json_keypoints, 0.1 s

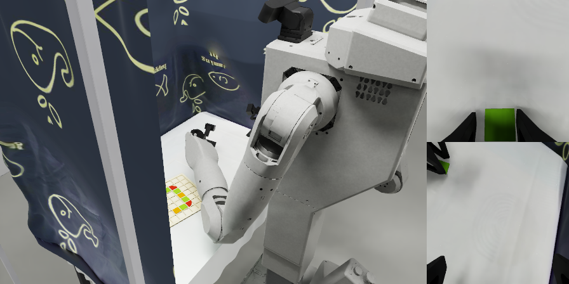R 359 -268 134, 77 -2 -64, 31 -86 40, 89. L 509 -147 13, 21 -65 -73, -97 -22 -8, 34. Camera -275 892 949, 48 -67 -56, -81 -59 0
{"right": {"points": [266.9, -266.0, 210.1, 342.3, -220.7, 111.9, 376.3, -315.0, 155.2]}, "left": {"points": [484.0, -68.6, 100.6, 482.7, -153.0, 11.2, 535.1, -140.9, 15.3]}}

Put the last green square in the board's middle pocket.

{"right": {"points": [266.9, -266.1, 210.1, 342.3, -220.7, 112.0, 376.2, -315.0, 155.1]}, "left": {"points": [483.1, -69.7, 95.3, 490.9, -151.3, 5.9, 525.5, -143.1, 8.5]}}
